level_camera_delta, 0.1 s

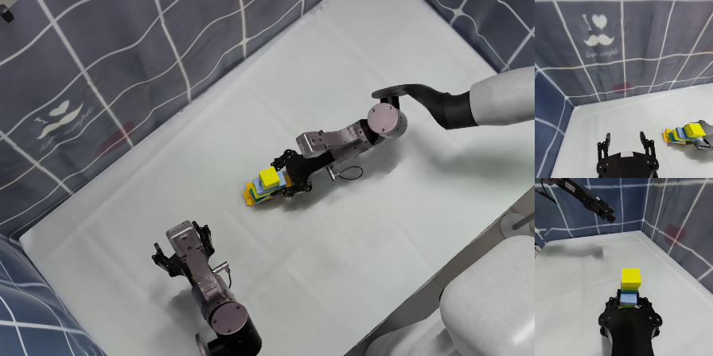R 10 1413 373, -83 43 -35, -39 0 92, 32. L -165 1307 240, -44 57 69, 85 3 52, 71. Camera 1477, 0 97 26, 100 0 0

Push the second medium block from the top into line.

R499501505501487500499
